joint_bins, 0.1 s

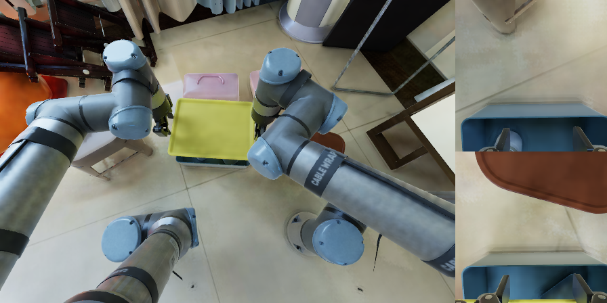R joints -41 -81 -123 -67 90 141, 358 -97 175, 0 0 -100, -100 5 0, 63. L joints -81 -76 -126 -68 90 282, 375 226 175, 0 1 -100, 100 -5 0, 64. Camera 79 7 766, 31 1 -95, 1 -100 0

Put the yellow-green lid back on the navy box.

128 127 126 131 128 128 185 128 127 126 131 128 128 184
